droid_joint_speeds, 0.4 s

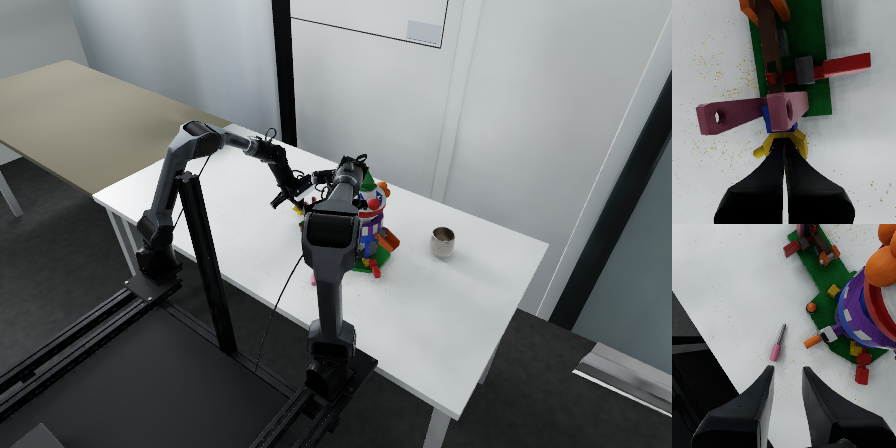R joints 27 87 -69 19 63 -33, 268 -90 209, 12 35 -93, 80 -59 -12, 22. L joints -11 120 -80 -22 38 111, 438 157 43, 24 -25 -94, -93 22 -29, 0. Camera -458 -636 948, 63 45 -63, 59 -81 1

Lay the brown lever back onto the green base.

[0.00, 0.00, 0.00, 0.00, 0.00, 0.00, 0.78, -0.01, -0.04, -0.05, 0.04, 0.07, -0.06, 1.00]
